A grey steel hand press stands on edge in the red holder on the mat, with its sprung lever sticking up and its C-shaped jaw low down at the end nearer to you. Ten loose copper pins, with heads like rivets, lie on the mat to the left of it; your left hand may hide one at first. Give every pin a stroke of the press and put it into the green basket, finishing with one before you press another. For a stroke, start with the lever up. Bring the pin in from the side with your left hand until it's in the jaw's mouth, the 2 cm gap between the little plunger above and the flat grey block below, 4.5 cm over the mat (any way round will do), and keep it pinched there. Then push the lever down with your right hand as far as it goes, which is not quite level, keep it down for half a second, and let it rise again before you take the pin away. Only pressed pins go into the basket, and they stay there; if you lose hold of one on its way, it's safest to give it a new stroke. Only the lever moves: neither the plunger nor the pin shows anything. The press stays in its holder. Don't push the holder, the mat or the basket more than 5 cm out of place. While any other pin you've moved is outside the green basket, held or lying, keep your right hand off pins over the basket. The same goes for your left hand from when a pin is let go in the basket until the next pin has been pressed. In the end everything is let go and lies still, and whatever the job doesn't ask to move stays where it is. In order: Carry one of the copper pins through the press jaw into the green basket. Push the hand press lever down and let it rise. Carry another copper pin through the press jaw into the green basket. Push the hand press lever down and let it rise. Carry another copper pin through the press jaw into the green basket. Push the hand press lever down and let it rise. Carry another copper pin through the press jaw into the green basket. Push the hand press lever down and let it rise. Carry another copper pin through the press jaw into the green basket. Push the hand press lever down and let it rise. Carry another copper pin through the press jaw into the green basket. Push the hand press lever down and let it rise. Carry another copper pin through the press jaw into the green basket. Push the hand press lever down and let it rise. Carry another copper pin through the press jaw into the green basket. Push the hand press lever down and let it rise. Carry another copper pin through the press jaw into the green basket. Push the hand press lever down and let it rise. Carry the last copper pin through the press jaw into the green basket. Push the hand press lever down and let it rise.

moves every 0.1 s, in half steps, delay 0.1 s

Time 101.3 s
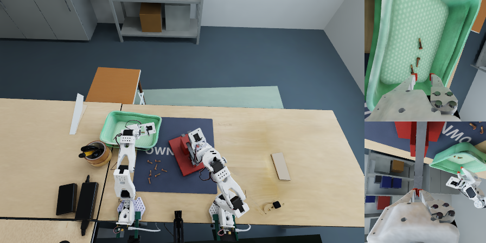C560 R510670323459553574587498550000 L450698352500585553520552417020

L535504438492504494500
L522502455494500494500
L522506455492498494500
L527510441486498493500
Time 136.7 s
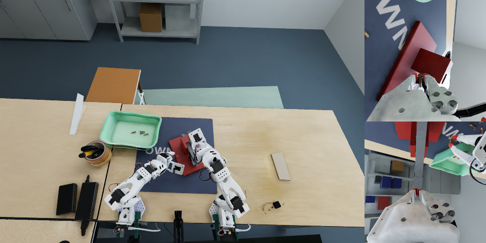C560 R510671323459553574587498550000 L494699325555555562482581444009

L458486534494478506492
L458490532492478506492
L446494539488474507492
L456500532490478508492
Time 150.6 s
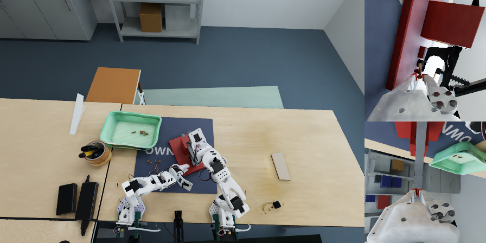C560 R510670323458552575587498550000 L512708314579536550482591463008

L528470505509502476493
L528470505509502478493
L528470503509504478493
L528470503511504478493
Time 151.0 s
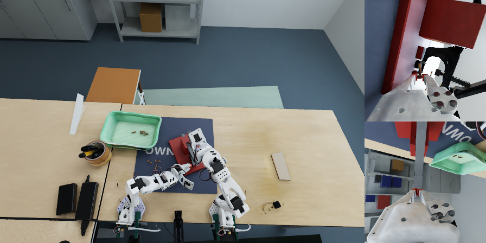C560 R510670323458552575587498550000 L514708315580530551487593465008

L526470503509504480493
L522468501507502482493
L518466499507502484493
L516466499507504486493
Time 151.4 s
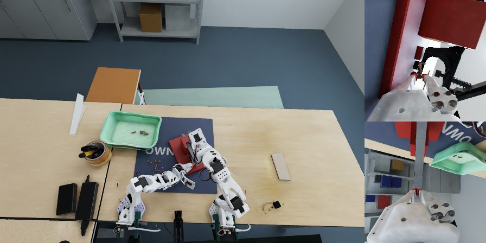C560 R510670323458552575587498550000 L516709316581527551490594467008

L516466499507504486493
L516466499507504484493
L518464499507502484493
L514472499507502488493
L512476501506502490493
L512478499504502490493
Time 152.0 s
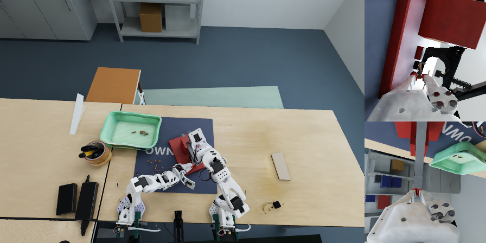C560 R510670323458552575587498550000 L516709316581527551490594466008

L510480500504502492493
L506486500504500494493
L504490502
L504490500
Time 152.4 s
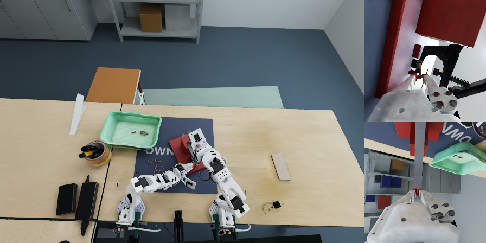C560 R510670323458552575587498550000 L518706316583522551494595469008

L490514502496498506493
L492512502498498506493
L492510502
L494508502
L496508500
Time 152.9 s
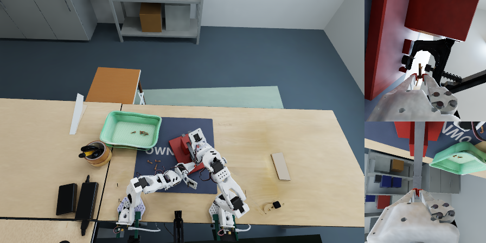C560 R510670323458552575587498550000 L519704316584519550496595470008

L498506500
L498504500
L498504500
L498504498
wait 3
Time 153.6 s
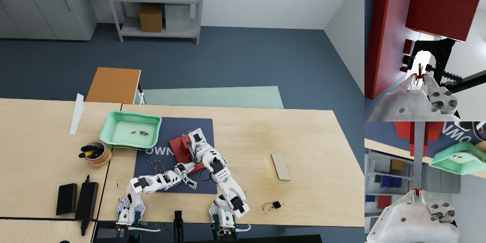C560 R510670323458552575587498550000 L518704315584519550496595470008

hold
L492500496
L484498489
L485500483496502504493
L489502481494504510493
L492502490496502508493
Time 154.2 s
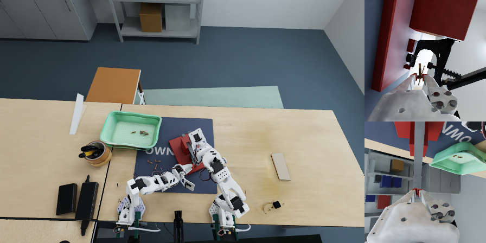C560 R510670323458552575587498550000 L515705314584523550493595468008

L497500488496504506493
L497500484496504508493
L499498484496504506493
L499498486496504506493
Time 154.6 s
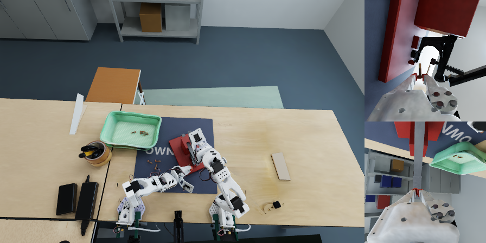C560 R510670323458552575587498550000 L514705311583529548488593466008

L499498484496504508493
L499498484496504508493
L500498490
hold
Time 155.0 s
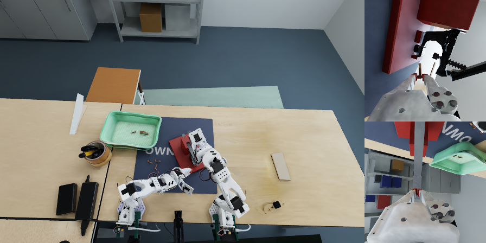C560 R510670323458552575587498550000 L514705308583535544481591463008

hold
hold
L501498512502496494493
L503496526507492488493
L507500528507492488493
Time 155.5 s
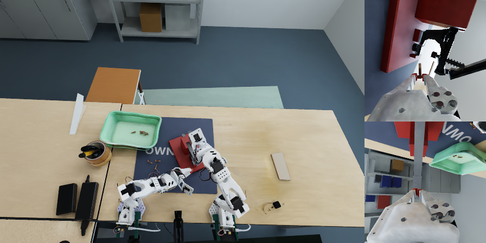C560 R510670323458552575587498550000 L515704309584532545484592464008

L507504526504492492493
L503502516502496496493
L503502514502496494493
L507502516504496494493
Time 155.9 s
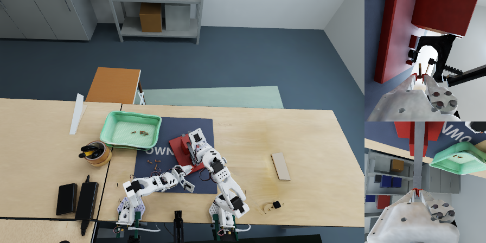C560 R510670323458552575587498550000 L516704312584527548489594466008

L507504516502496496493
L509502514504496494493
L511502515504498492493
L509502514504498494493
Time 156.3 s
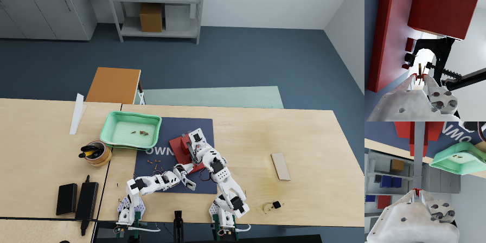C560 R510670323458552575587498550000 L517704314584523550493595468008

L506502510
L502502506
L500502504
L500502504
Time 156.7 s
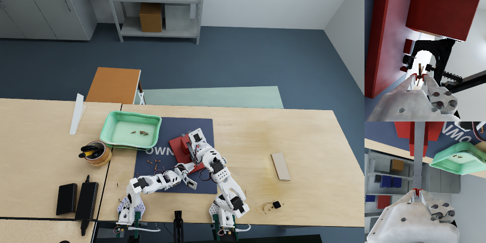C560 R510670323458552575587498550000 L518704315584521550495595469008

L500502504
L500502504
hold
hold
hold
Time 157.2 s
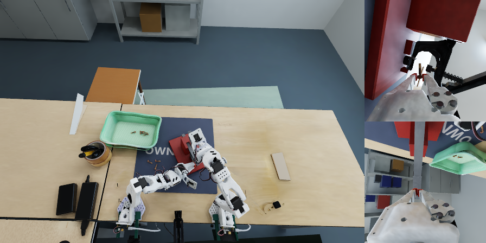C560 R510670323458552575587498550000 L518705316584520550495595470008

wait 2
R497514512498502500500
R495526526
R488542535498502498500
R488552537
